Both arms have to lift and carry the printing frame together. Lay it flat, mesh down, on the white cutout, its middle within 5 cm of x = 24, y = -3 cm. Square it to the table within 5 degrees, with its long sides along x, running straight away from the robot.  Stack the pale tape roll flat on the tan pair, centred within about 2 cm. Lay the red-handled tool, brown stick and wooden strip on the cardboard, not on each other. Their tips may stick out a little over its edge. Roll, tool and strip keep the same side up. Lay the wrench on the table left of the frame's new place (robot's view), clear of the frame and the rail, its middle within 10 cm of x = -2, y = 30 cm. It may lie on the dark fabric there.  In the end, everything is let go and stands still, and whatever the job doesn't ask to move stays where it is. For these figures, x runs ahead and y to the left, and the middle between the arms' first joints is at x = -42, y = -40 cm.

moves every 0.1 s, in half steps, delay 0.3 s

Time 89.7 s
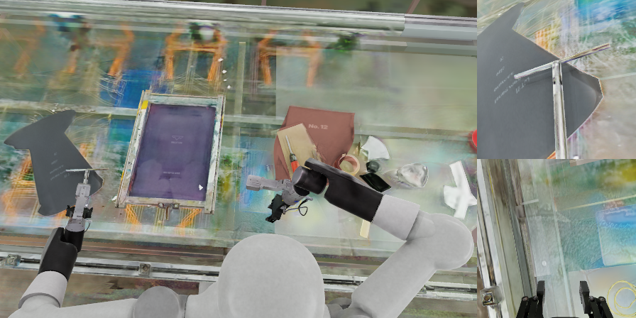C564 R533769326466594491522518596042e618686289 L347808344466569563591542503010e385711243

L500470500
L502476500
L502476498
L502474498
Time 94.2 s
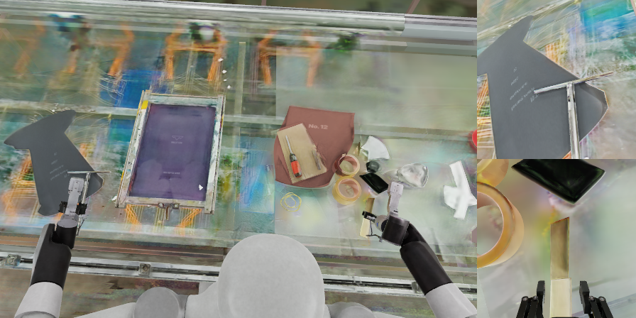C564 R637801334516589543593500464043e643715233 L347794344466570563591542502031e386711235

R498518498
R500516498
R500516498
R500514498
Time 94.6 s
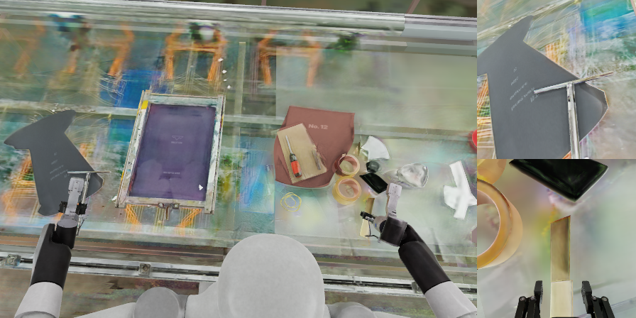C564 R637804334516589543593500464047e643715234 L347794344466570563591542502031e386711235

R500512498
R500512498
R500512498
R500512498
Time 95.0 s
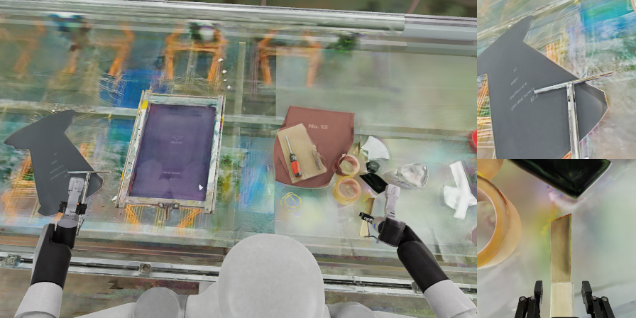C564 R637807334516589543593500464047e643715235 L347794344466570563591542502031e386711235

R500510498
R498510498
R498510500
R500512500
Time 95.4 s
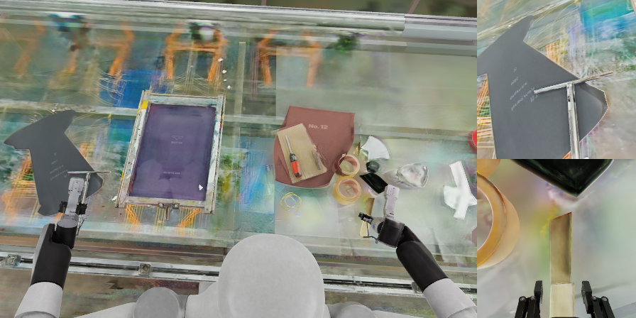C564 R637809334516589543593500464047e643714236 L347794344466570563591542502031e386711235

R500512498
R500510498
R500510498
R500508498
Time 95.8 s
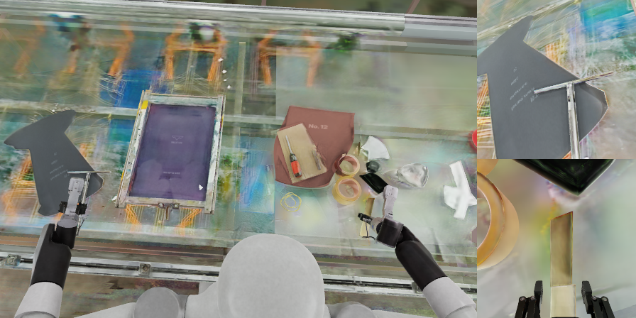C564 R636810334516589543593500464047e643714237 L347794344466570563591542502031e386711235

R500504498
hold
hold
hold
